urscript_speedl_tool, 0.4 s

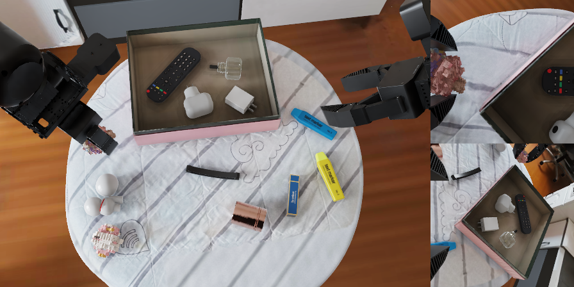R 189 582 321, -67 70 23, 57 28 77, 79. L -221 704 304, 9 99 9, 81 -2 -59, 57. Camera 754, 0 92 39, 100 0 0

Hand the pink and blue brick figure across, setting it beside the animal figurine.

speedl(in_tool([-0.034, 0.083, -0.035, -0.41, 0.09, -0.40]), a=5) # right
rq_move(42) # right
speedl(in_tool([-0.005, -0.018, 0.066, 0.02, -0.05, -0.02]), a=5) # left
rq_move(213) # left
